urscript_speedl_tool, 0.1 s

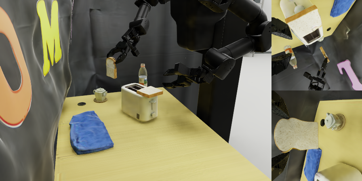R -165 352 1407, -60 64 -49, 63 0 -77, 89. L 154 385 1183, -65 30 70, 21 -81 55, 41. Camera 618, 0 36 93, 100 0 0

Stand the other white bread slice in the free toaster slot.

speedl(in_tool([0.000, 0.000, 0.000, 0.00, 0.00, 0.00]), a=5) # right
rq_move(20) # right
speedl(in_tool([-0.013, -0.055, -0.061, -0.34, 0.78, -0.94]), a=5) # left
rq_move(158) # left
